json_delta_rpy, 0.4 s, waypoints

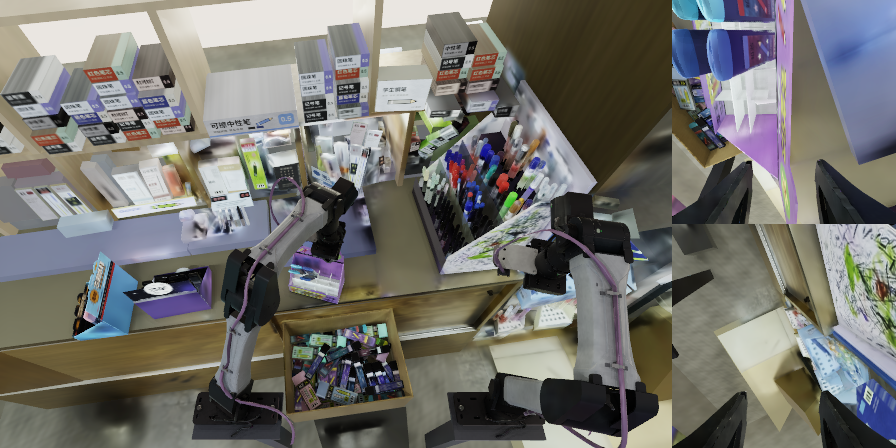R 223 -351 284, 21 -4 -98, 95 -24 21, 40. L 360 85 153, 3 -2 -100, 97 -26 4, 36. Camera -133 43 1016, 56 3 -83, 0 -100 -3

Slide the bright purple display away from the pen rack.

{"left": {"position": {"x": -1.6, "y": 2.4, "z": -15.2}, "rotation": {"roll": 1.5, "pitch": 2.1, "yaw": -0.5}, "grip": 0.29}}
